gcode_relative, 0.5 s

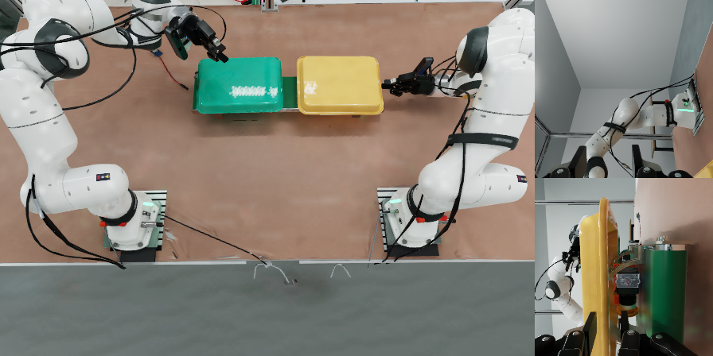R 473 -463 111, 5 100 1, 0 1 -100, 26. L 444 151 333, -73 -68 9, -6 -7 -100, 44. Camera -178 14 1068, 27 0 -96, -1 -100 -1

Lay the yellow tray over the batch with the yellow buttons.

T1 G91 G1 X-2.1 Y-48.8 Z48.2 A0.0 B0.1 C-0.1 S26.2
T2 G91 G1 X0.0 Y0.0 Z0.0 A0.0 B0.0 C0.0 S44.2
